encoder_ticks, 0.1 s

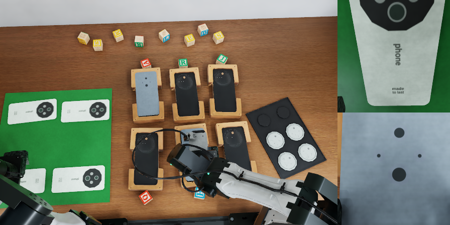R joints 55 84 33 -18 26 47, 219 -63 48, 54 1 -84, 4 -100 1, 73. L joints 53 95 54 -50 1 -38, 158 458 50, -1 -2 -100, 100 4 -1, 92. Camera 17 32 916, 36 -2 -93, -4 -100 0
2675,3004,2426,1842,2345,2587,73,2649,3127,2666,1476,2056,1611,92

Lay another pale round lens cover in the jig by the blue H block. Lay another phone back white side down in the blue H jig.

2671,3011,2420,1858,2342,2579,62,2650,3127,2666,1476,2056,1611,91
